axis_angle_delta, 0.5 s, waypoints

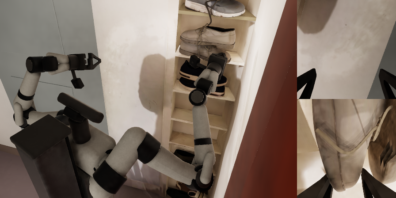R 643 -206 225, 99 13 4, -3 -10 100, 39. L 320 256 199, 93 1 -36, -13 94 -31, 89. Base. Camera -313 -544 736, 63 48 -60, 61 -79 0

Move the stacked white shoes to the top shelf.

right position: 1.9 0.7 -0.5; rotation: 0.02 -0.19 -0.98 5.9; gripper: 0.0
left position: 0.0 0.0 0.0; rotation: 0.50 0.65 -0.57 0.1
base: 0.0 0.0 0.1
